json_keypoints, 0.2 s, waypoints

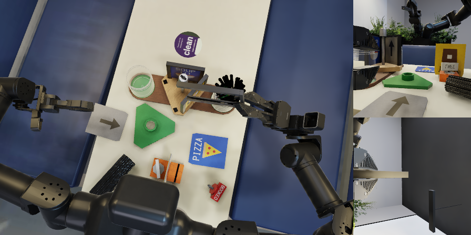R 393 -196 427, 0 87 50, 100 1 -1, 14. L 328 316 123, 17 -98 -12, -5 11 -99, 29. Camera 166 -68 1259, 17 4 -98, 22 -98 -1
{"right": {"points": [393.3, -300.6, 367.3, 375.9, -196.4, 426.8, 410.0, -196.2, 426.6]}, "left": {"points": [308.5, 433.8, 137.4, 327.1, 319.1, 98.9, 329.7, 313.6, 147.4]}}

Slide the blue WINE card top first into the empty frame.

{"right": {"points": [393.4, -300.5, 367.4, 382.9, -196.3, 426.9, 402.9, -196.2, 426.8]}, "left": {"points": [286.9, 454.9, 105.8, 320.7, 340.8, 76.0, 323.9, 339.7, 126.2]}}
